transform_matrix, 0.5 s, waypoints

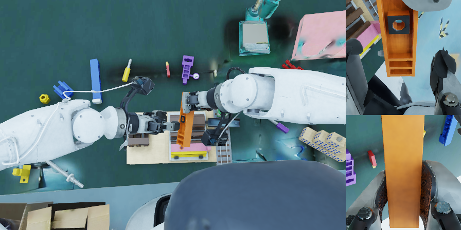R 421 -12 222, 17 55 -82, -6 84 55, 26. L 366 45 229, 7 -84 -55, -42 -52 75, 53. Camera 170 52 1050, 26 -2 -97, -7 -100 0
right matrix: -0.984 -0.063 0.166 0.421 0.039 0.836 0.548 -0.012 -0.173 0.546 -0.820 0.222; gripper: 0.026
left matrix: 0.907 -0.416 0.067 0.366 -0.177 -0.521 -0.835 0.045 0.383 0.745 -0.546 0.229; gripper: 0.053

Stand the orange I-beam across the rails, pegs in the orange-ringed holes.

right matrix: -0.997 0.024 -0.071 0.417 0.006 0.969 0.246 0.000 0.074 0.245 -0.967 0.158; gripper: 0.000
left matrix: 0.970 -0.171 0.172 0.452 0.080 -0.441 -0.894 0.124 0.229 0.881 -0.414 0.144
